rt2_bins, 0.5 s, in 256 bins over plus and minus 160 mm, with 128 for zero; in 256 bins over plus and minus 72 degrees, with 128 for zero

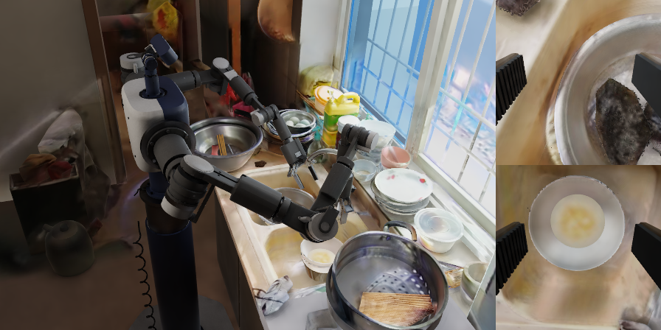R 518 -371 261, 0 -1 -100, -1 -100 1, 72. L 583 -60 166, 25 -59 -77, -95 -29 -9, 73. Camera -249 -1453 1358, 31 77 -56, 93 -37 0

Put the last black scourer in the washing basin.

0 128 128 128 128 128 128 3 175 108 144 110 130 128 1
